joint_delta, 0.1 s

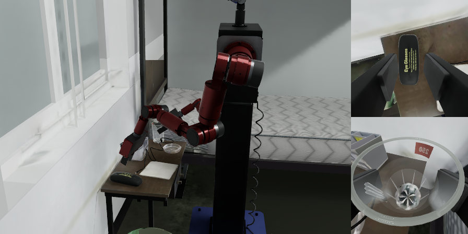R joints 92 -93 62 66 -41 -15 -136, 428 -270 86, 81 26 -53, 31 -95 0, 78. L joints -101 -101 130 -83 12 77 -27, 492 223 120, 39 -10 -91, -25 -97 0, 35. Camera 47 1768 913, 13 -93 -34, -99 -14 0

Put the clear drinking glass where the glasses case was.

R510495504485501508502493 L500500500500500500500499
